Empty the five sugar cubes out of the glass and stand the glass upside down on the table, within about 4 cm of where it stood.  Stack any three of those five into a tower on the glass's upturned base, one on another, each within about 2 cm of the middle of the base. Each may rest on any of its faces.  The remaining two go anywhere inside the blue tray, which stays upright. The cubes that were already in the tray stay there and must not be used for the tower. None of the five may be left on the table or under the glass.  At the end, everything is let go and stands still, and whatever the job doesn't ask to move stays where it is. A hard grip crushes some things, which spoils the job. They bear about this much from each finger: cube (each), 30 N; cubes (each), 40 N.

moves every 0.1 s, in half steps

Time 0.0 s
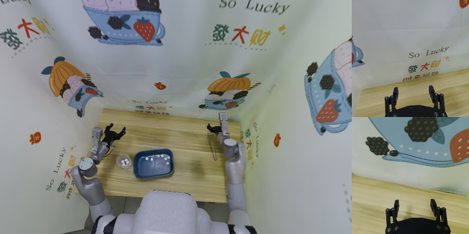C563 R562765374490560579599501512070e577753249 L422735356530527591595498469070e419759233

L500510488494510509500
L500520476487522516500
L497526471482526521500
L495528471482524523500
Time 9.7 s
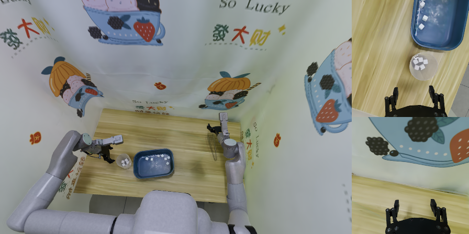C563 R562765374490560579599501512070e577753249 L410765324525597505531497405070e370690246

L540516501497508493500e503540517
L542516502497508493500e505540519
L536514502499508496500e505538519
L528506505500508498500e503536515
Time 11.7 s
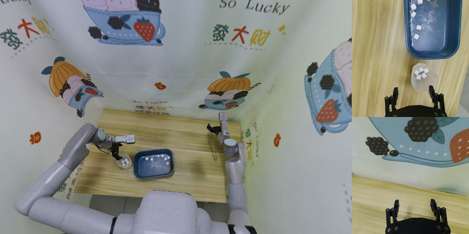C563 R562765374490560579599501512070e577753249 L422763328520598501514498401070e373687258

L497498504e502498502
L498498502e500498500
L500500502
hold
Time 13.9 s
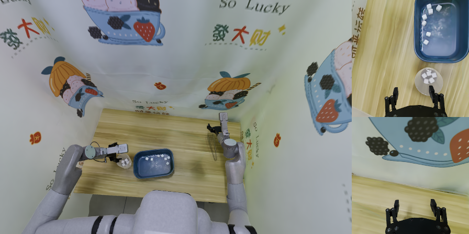C563 R562765374490560579599501512070e577753249 L421761327531591529519524405070e372709234

hold
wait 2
Le500498502
L501502504498498500500e501502506
L505504507498494500500e502506513
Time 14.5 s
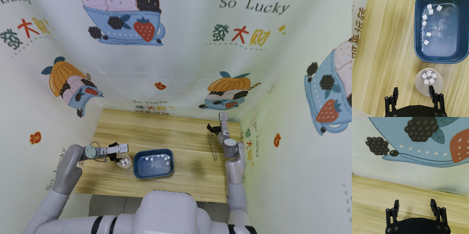C563 R562765374490560579599501512070e577753249 L421761327531591529520524405070e372709235

L508506512496492499500e503510517
L511508516496492497500e504514523
L515506519496492497500e505514527
L517506521496490499500e505514531
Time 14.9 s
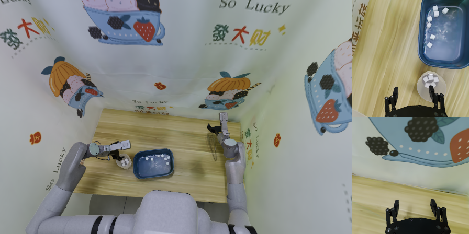C563 R562765374490560579599501512070e577753249 L423763330530591528526521406070e373711240

L518504524496490499500e506512536
L520504526496490499500e507510540
L519502528496490501500e508508544
L519500528495490503500e508504546
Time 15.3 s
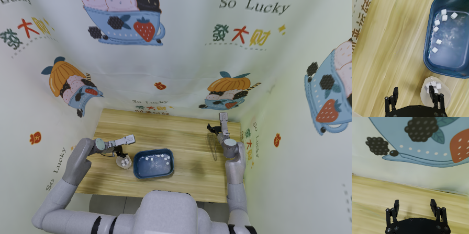C563 R562765374490560579599501512070e577753249 L427764335527592527533518407070e374713247

L519496528497490506500e508498546
L515492527497492506500e506494544
L512490526499492506500e507490542
L506490523499492508500e506488536
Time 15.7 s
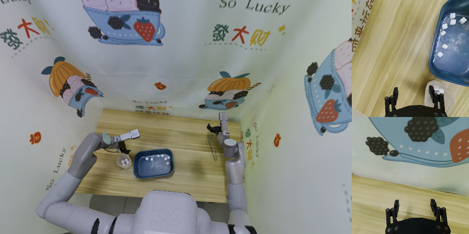C563 R562765374490560579599501512070e577753249 L429764339521594527539517409070e375712255

L502492521501494508500e505486531
L503492519501494506500e504488525
L499492514499496504500e503490519
L498494510e502494513
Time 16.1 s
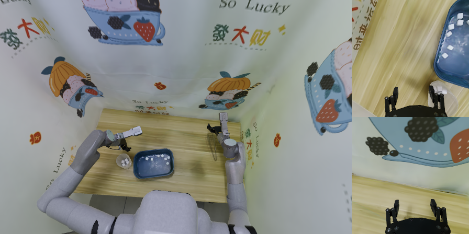C563 R562765374490560579599501512070e577753249 L430763342516595527541519411070e376710260

L497498504e501496504
hold
hold
hold
hold
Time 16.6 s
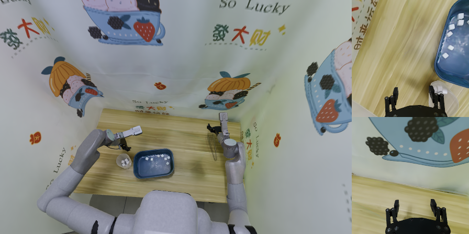C563 R562765374490560579599501512070e577753249 L430762342516595527541518410070e376709261

L494506489490502512460
L489514480479504525460
L494514477477506528470
L483512479476508532488
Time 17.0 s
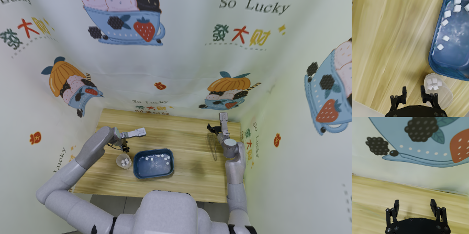C563 R562765374490560579599501512070e577753249 L428766338503599513536511407032e378701269

L480510478476508534500e526396568
L478510478473508536500e540396572
L479502490485506526500e532424548
L482498497490504523500
